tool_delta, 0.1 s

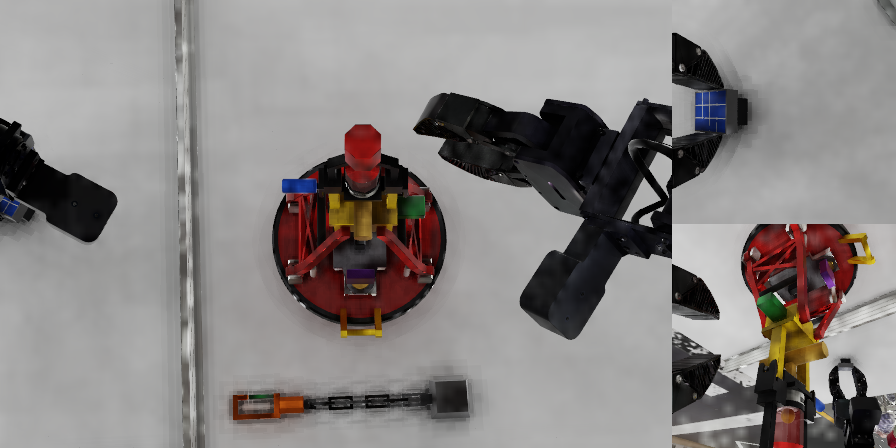R 92 860 304, -66 63 40, -57 -77 29, 32. L -335 1042 306, -17 98 9, -46 0 -89, 39. Camera 1071, 0 97 25, 100 0 0

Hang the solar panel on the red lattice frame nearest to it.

R500500500500500500501 L501499499500500500461
